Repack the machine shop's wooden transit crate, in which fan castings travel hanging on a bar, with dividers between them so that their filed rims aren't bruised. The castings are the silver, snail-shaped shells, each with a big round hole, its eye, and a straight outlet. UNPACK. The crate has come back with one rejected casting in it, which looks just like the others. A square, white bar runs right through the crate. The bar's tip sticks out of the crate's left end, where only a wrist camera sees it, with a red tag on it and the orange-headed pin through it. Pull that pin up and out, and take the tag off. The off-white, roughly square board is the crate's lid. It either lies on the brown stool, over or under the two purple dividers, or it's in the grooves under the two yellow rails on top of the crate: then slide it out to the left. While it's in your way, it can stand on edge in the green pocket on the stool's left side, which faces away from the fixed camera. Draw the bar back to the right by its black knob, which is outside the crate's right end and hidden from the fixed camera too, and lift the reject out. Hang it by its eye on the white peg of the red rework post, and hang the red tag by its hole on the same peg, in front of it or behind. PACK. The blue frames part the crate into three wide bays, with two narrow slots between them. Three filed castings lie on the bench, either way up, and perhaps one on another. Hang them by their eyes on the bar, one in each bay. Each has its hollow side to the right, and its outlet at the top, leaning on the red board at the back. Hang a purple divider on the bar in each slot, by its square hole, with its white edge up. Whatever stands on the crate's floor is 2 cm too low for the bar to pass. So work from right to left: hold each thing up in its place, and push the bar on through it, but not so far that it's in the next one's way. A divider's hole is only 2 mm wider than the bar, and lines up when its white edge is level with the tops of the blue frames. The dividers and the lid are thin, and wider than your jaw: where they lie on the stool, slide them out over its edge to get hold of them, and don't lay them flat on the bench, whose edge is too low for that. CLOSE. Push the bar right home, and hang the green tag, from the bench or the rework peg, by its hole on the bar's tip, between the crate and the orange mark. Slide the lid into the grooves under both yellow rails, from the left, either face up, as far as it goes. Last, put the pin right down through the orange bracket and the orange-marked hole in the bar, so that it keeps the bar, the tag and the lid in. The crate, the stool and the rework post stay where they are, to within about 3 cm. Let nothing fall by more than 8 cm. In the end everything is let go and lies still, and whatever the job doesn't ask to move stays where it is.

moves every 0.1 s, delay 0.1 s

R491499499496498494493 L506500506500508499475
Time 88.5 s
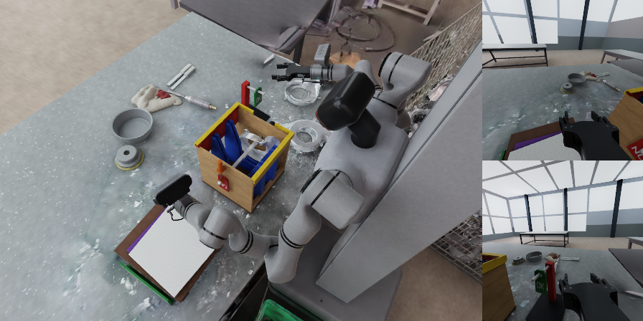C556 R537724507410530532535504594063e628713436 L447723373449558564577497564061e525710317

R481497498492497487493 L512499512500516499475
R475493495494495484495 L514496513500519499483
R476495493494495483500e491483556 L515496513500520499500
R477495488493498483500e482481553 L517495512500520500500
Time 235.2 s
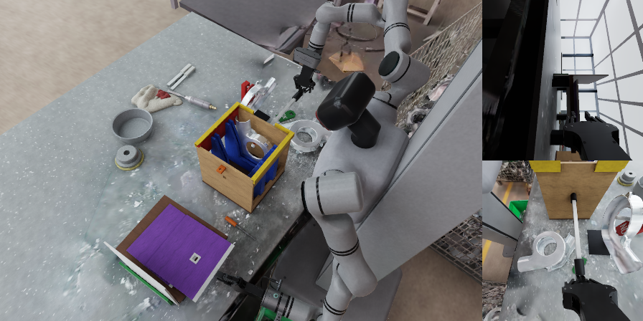C556 R564742493485597479420500560006e623650489 L486753317408500540500400500030e572708310

L492501504
L493502503
L493502502e497500496
L492501503e497500496
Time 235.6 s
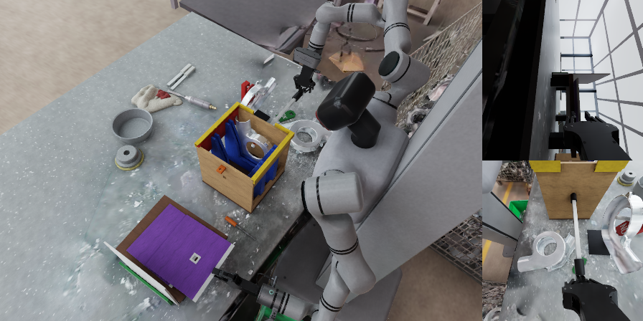C556 R564742493485597479420500560006e623650489 L483753320408500540500400500030e572708311

L492500500
L492501500
L493502502
L495501501
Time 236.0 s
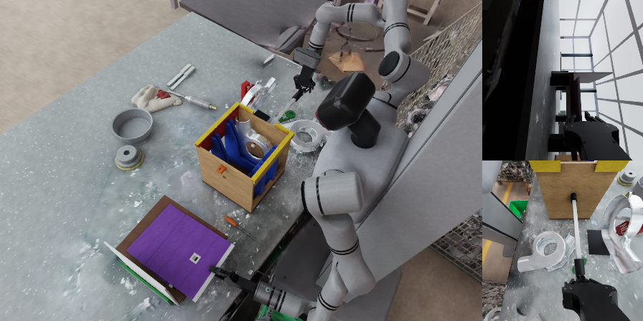C556 R564742493485597479420500560006e623650489 L481753321408500539500400500030e572708310

L497501500e496500497
L498501499e496500496
L498501496
L498501496
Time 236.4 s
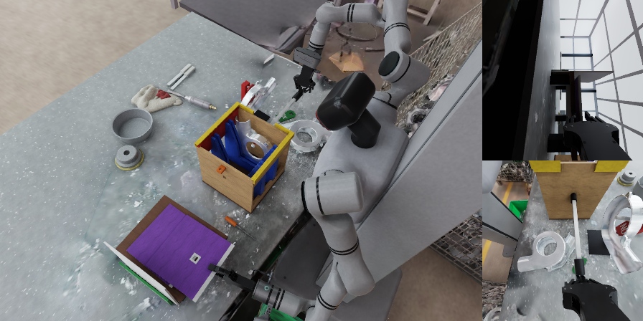C556 R564742493485597479420500560006e623650489 L481753321408500540500400500030e572708310

L498501497
L498501498
L498501498
L498501497
L498501497
L498501498
L498501498
L498501497
L498501498
L498501498
L498501498500500501470
L498501498500500501470
L496500498499499500482
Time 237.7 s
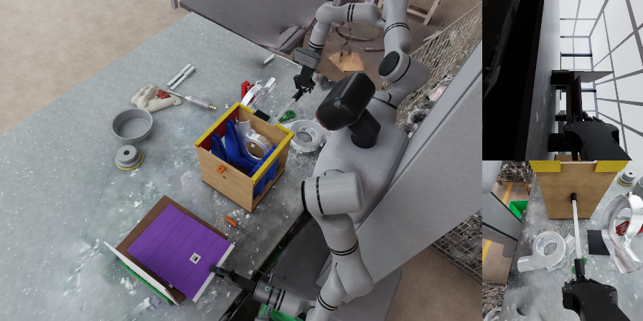C556 R564742493485597479420500560006e623650489 L481753321408499540500400499004e572708310

L497500497
L499501498
L498501499
L498501499
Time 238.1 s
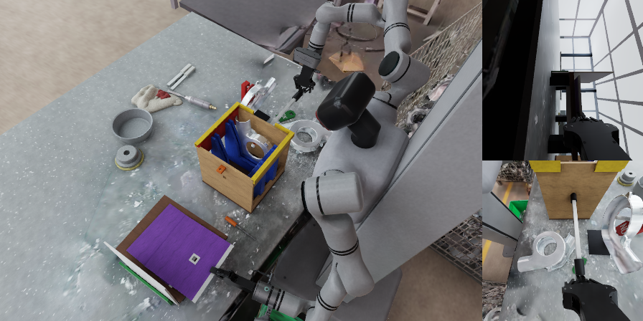C556 R564742493485597479420500560006e623650489 L480753321408500540500400500004e572708310

L498501499
L498501499
L498501499
L498501499
L498501499
L498501498
L499500498
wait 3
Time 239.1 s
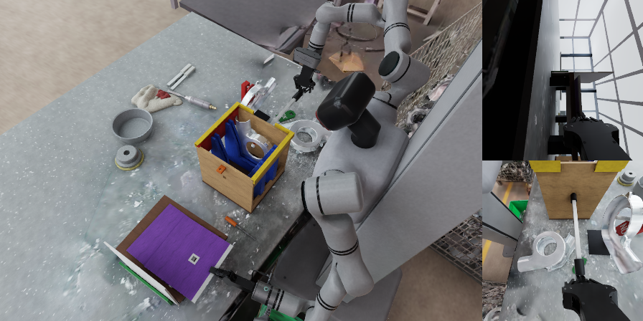C556 R564742493485597479420500560006e623650489 L480753321408500539500400500004e573707310

hold
L499486500500501500497
L499470500
L496461504499508501497
L492463508498514501497
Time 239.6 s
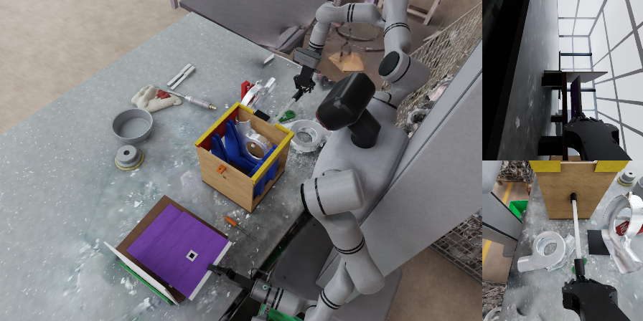C556 R564742493485597479420500560006e623650489 L479743322410500543500400499004e577704307

L487462512497519502497
L487465514497520501497e482482456
L485465516497520502497e475482457
L484464516497520503497
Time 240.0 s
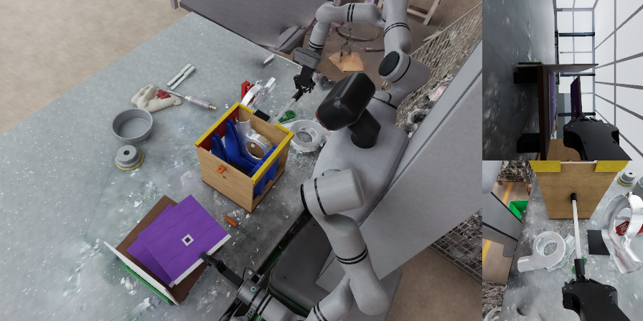C556 R564742493485597479420500560006e623650489 L474729327424500565501400502004e572698294

L484463520496520504497
L485462523496520504497
L485463525495520503497
L485464528495520503497
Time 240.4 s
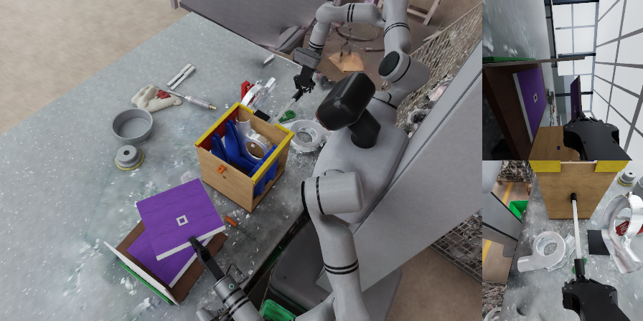C556 R564742493485597479420500560006e623650489 L467716335444502583505400506004e558692283

L485464532494520504497
L486466535493519504497
L488468539491519503497
L489469543490518503497
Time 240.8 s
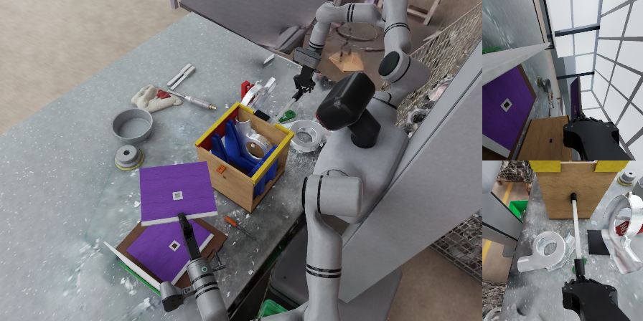C556 R564742493485597479420500560006e623650489 L462703349468509594510401513004e540684277

L492473540490515503497e456480501
L495479535491513502497e463482504
L496482532491511502497
L498482533491510502497
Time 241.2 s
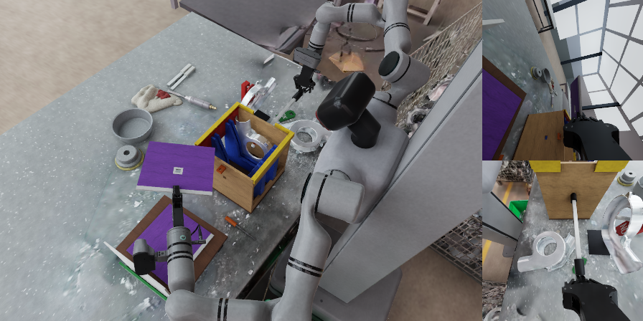C556 R564742493485597479420500560006e623650489 L459694363485521597515404524004e524675277

L501482534491510502497
L502483533490510501497
L504484534490509502497
L506484534489509502497
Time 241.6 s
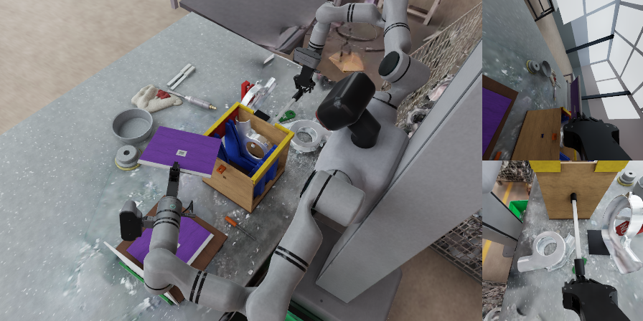C556 R564742493485597479420500560006e623650489 L461688378498536593519409536004e510664282

L507485533489509502497
L509484532490508502497
L513485532489508502497
L514485531489508502497
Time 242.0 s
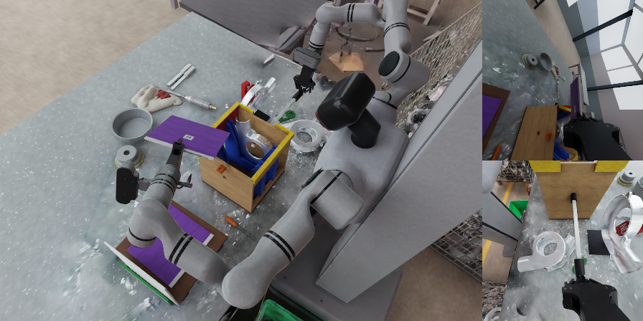C556 R564742493485597479420500560006e623650489 L464684389507549587523414546004e501655289

L516484530489507503497e479477527
L518485529489507503497e481478529
L520486529489508503497
L521485527489507504497
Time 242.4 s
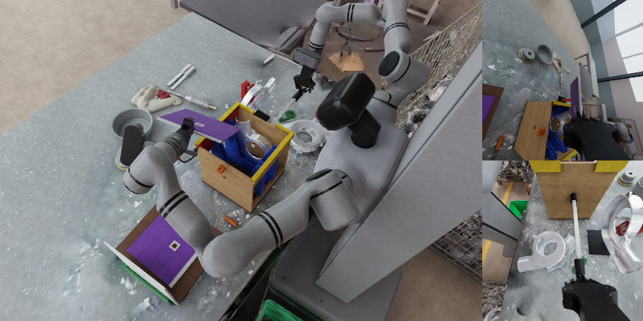C556 R564742493485597479420500560006e623650489 L471679400514562577529423557004e494645300

L524484526489506505497
L525485524489506505497
L527486522489506506497
L529486521489505507497
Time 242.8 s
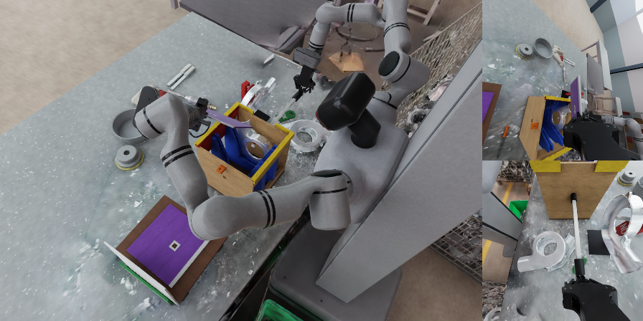C556 R564742493485597479420500560006e623650489 L481675409515575564537435567004e490635314

L528487519490506506497
L530487517490506508497
L531487515489504509497
L528488512491504509497
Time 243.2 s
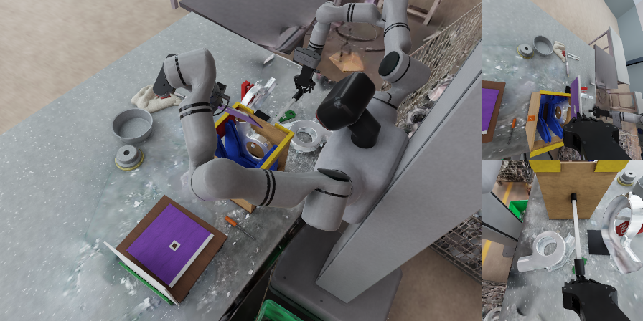C556 R564742493485597479420500560006e623650489 L492671416510586551546451574004e491626329

L527489510491504510497
L530489509488503513497e517479544
L522491508493503509497
L521493506493503510497
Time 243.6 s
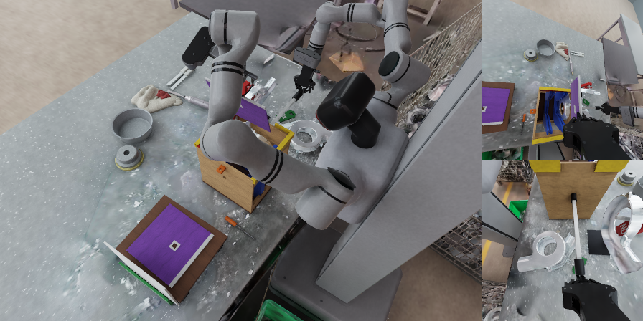C556 R564742493485597479420500560006e623650489 L503667419500592539555467577004e497617343

L519493503490501512497
L522492506493503509497
L516494503494501508497
L513495500493500509497
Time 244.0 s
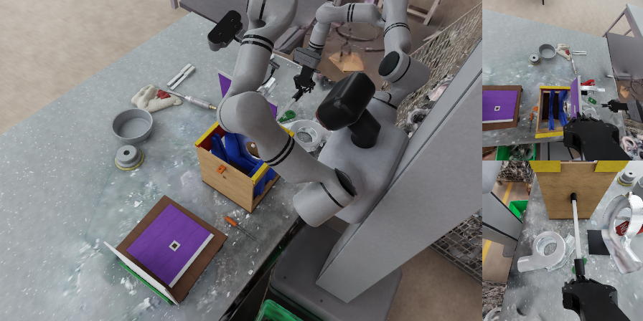C556 R564742493485597479420500560006e623650489 L509665420488595528558484580004e505612354

L515495502494501509497
L511496502495500507497
L508500501497500505497
L506503501498500503497
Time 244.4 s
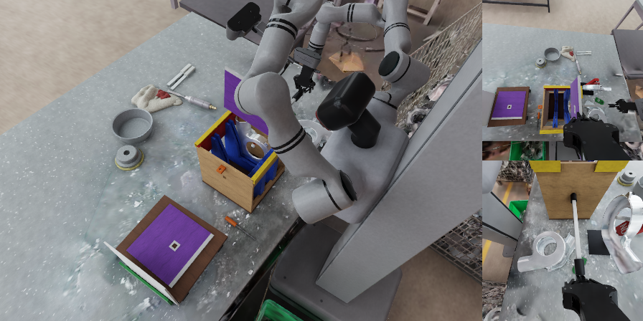C556 R564742493485597479420500560006e623650489 L514664421479595522559495580004e511610360

L504505500498500503497
L503505500498500503497
L503505500498500503497e508495502
L502504500498500503497e508494501
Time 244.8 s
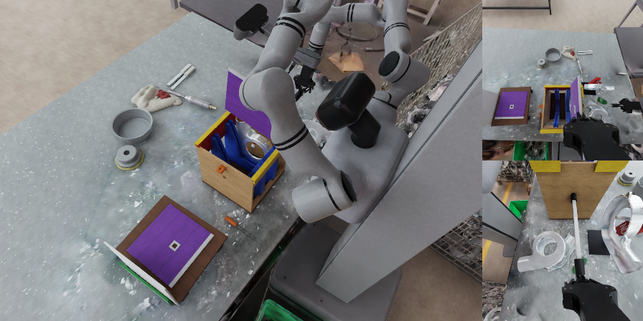C556 R564742493485597479420500560006e623650489 L515667420475595519559499581004e513609362

L503500500
hold
hold
hold
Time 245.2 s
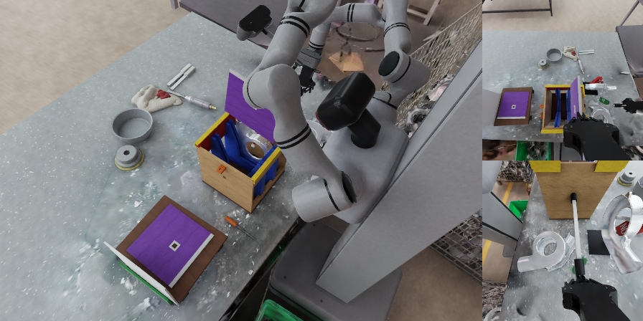C556 R564742493485597479420500560006e623650489 L516667421474595518560501580004e515608362

hold
L502501499
L504504499500500499497
L503506500
L500508500
L500511500
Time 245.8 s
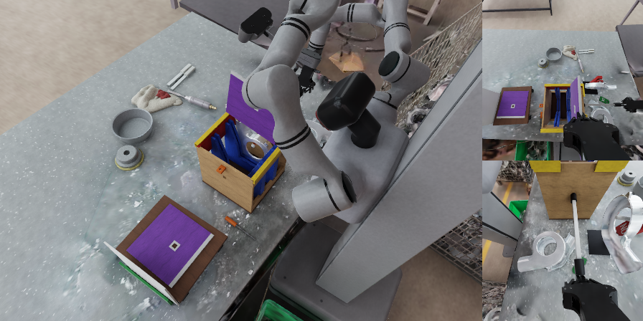C556 R564742493485597479420500560006e623650489 L517669420475595518560500580004e514609362

L500513500
L500512500
L499511500
L500508500
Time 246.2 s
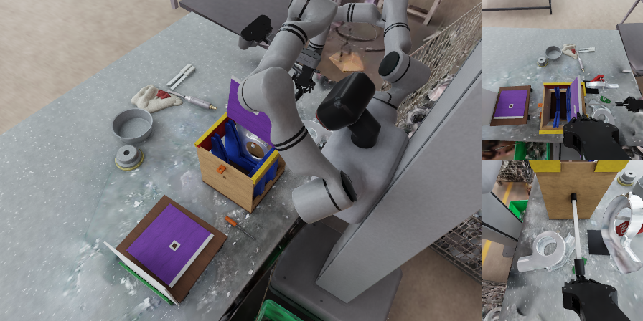C556 R564742493485597479420500560006e623650489 L517674420475595519560500580004e512610362

L500506500499500499497
L499506500498500498497
L498507500498500497497
L497507501498500497497
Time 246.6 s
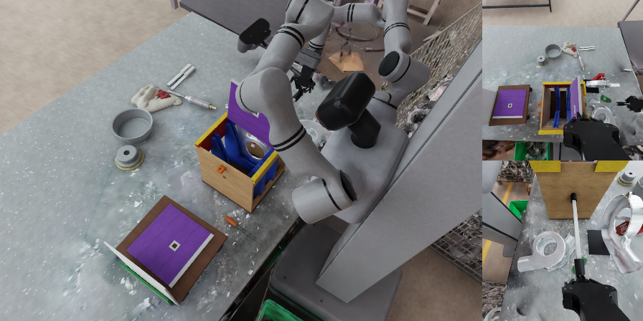C556 R564742493485597479420500560006e623650489 L516676420478596517560500580004e511612363

L496507503498500497497
L495509504497499496497
L494511504497499496497
L494517503497500497497
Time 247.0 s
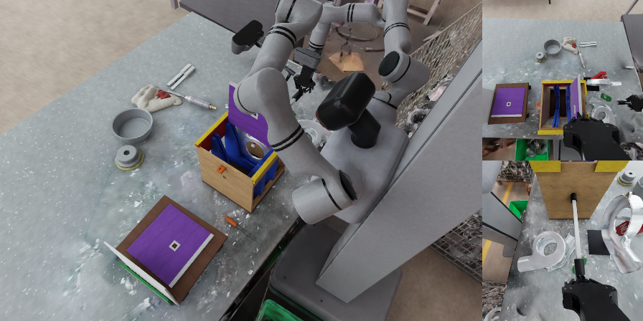C556 R564742493485597479420500560006e623650489 L515679422482597514560500580004e510614364

L494520503497500497497
L495527503498500497497
L496533503498500498497
L497537501
